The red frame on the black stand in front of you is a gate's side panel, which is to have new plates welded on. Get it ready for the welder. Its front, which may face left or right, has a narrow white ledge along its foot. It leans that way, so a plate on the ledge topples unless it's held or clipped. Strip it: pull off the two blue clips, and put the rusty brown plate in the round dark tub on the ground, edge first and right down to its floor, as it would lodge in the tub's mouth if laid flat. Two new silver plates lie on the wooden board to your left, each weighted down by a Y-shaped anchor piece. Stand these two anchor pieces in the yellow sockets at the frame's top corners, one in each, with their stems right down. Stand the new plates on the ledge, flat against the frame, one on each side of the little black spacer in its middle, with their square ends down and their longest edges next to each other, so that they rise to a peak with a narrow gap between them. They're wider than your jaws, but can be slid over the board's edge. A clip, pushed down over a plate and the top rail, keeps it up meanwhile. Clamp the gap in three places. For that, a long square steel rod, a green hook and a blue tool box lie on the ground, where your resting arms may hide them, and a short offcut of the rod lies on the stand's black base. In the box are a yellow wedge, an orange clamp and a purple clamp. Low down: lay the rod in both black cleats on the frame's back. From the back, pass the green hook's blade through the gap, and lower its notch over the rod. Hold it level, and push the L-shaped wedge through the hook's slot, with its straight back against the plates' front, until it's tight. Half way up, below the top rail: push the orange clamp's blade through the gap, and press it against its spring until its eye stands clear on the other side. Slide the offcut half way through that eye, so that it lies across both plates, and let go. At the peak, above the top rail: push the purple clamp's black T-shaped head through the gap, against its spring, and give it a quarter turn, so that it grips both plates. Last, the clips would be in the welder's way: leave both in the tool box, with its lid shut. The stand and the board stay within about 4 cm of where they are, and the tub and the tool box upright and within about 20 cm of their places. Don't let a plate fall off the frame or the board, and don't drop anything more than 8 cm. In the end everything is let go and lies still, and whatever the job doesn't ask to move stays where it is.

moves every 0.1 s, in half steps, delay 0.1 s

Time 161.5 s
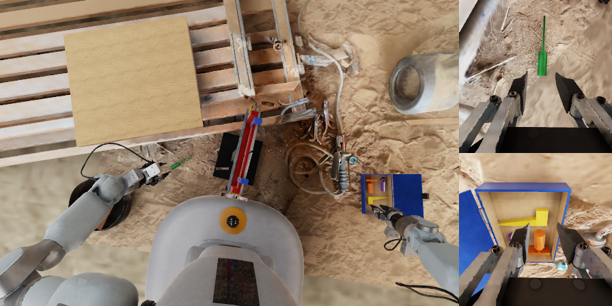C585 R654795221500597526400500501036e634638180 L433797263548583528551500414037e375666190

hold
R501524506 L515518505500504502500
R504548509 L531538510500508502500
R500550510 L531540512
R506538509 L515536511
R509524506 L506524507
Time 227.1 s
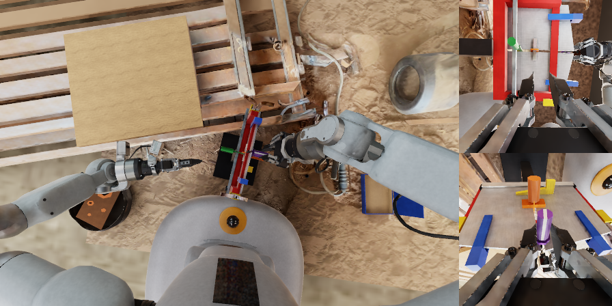C585 R520698268454588489483479404018e619589229 L476714265599506512506400501019e364636219

R497498505465498509490
R497500505463498510490
R497500505463500510490
R497502505465500509490e456514552
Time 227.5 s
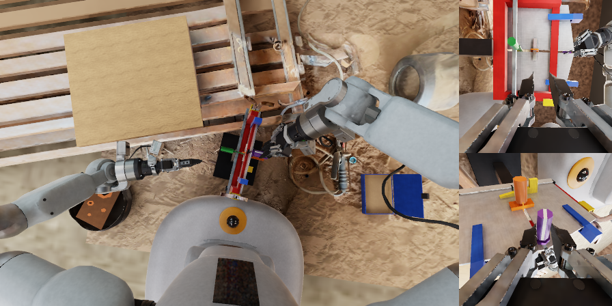C585 R520697268449579466486453413018e611590238 L476714265599506512506400501019e364636219

R497502505465498509490e452518553
R497502505469498509490
R497502505471500508490
R497502505480500504490
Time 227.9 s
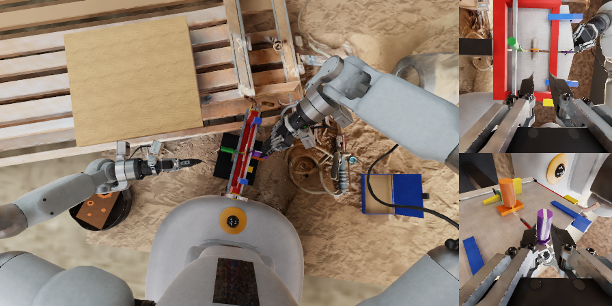C585 R520697267445565448491433427018e604594246 L476714265599506512506400501019e364636219

R497504507488500503490
R501500504
R506502501
R504500499e496488499
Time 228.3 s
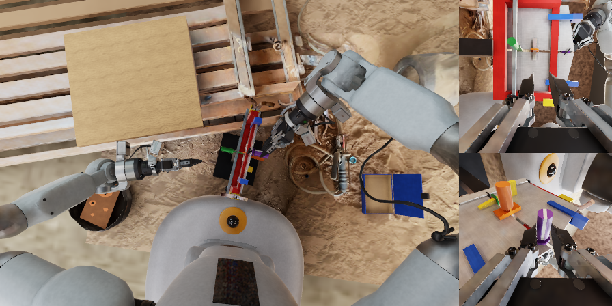C585 R520698268444561444492429430018e601596249 L476714265599506512506400501019e364636219

R502498500500500502525e494488501
R502498500500500500525
R500500500500500500521
R500500498500500500508
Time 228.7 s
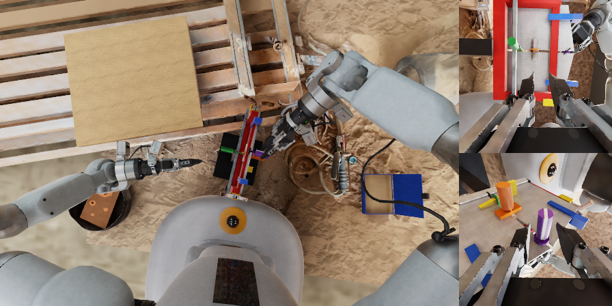C585 R521698268444561444492429430040e601595250 L476714265599506512506400501019e364636219

hold
hold
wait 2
R500500500516502497500
R500500502529502492500
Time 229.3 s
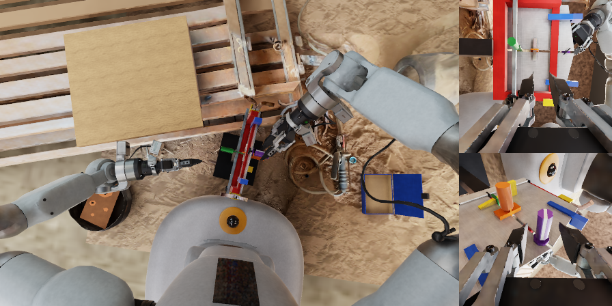C585 R521699269444565448490433427041e603594247 L476714265599506512506400501019e364636219

R499494494533500493500
R496494491533500493500
R497494488533500493500
R496496489533498493500
